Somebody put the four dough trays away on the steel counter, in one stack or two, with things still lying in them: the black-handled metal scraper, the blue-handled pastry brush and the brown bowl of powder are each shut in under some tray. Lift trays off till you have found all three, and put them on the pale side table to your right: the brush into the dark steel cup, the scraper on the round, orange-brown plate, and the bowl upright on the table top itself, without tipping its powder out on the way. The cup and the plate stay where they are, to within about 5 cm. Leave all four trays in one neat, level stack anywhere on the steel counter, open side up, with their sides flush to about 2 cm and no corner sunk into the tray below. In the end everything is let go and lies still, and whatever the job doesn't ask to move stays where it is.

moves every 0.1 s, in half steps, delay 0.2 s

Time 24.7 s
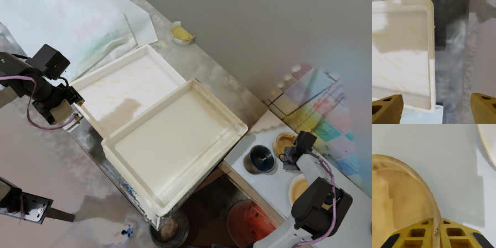C561 R671715324552583519486530406004 L444670338523596515431527432062

R504500493496502499540
R504500491496502499526
R506498490
R508498490
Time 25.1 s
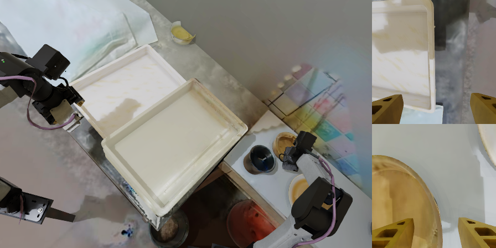C561 R671715324552583519486530406042 L444670338523596515431527432062

R508498490
R506498490
R508498490
R508498490
R506498490
R504498491
R504498491
R504498491
R506498490
R506498490
R504498491
R504498493
R504498491
R504498493
R505498495
R505498495
R505498495
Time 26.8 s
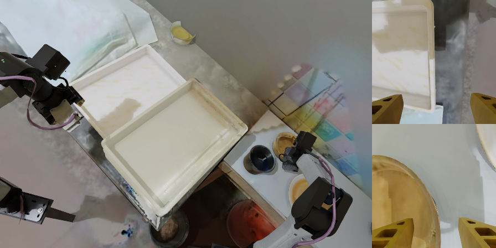C561 R671715324552584518486529405042 L444670338523596515431527432062

R505498495
R505498495
R503498495
R503498497
R504496499
R504496499
R504496501
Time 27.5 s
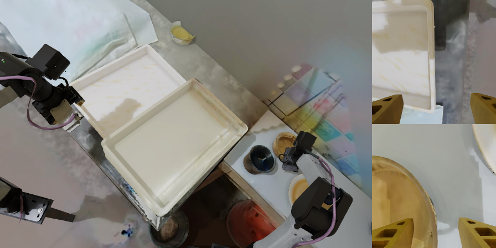C561 R671715323552584517485528405042 L444670338523596515431527432062

R491478484496502501500 L502498493501492504500
R478458466490504503500 L505498488503486510500
R464420468490498503500 L528494467503482510500
R452380478494492502500 L549488451505480509500
R433372483493456506500 L574484428503482505500
R413384486487424512500 L587482416503480503500
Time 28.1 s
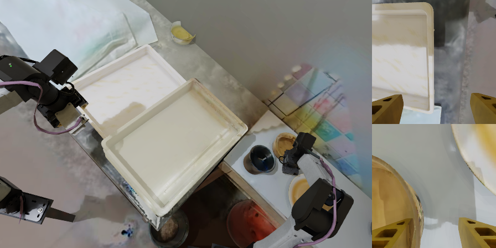C561 R668711318549586510484520403042 L450671333518597516432524431062

R408410475481404513500 L593484406503480503500
R410436464475396515500 L594488404503480503500
R410448458474394511500 L596490402504482501500
R414446457478392510500 L596488404506484498500
